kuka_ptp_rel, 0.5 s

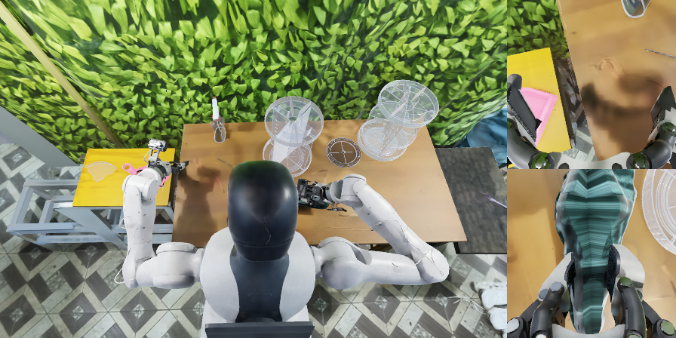R joints -115 -10 126 -137 -11 -35 56, 303 -202 100, 26 57 -78, 96 -25 14, 34. L joints 79 -54 -111 -124 36 -4 -75, 461 340 151, 78 -24 -58, -26 -96 4, 121. Camera -137 7 1208, 46 0 -89, -2 -100 -1

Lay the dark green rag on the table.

R: PTP_REL {A1 -2.15, A2 -3.70, A3 -2.29, A4 0.68, A5 -6.48, A6 -2.77, A7 -2.29}
R: GRIP(0.0)
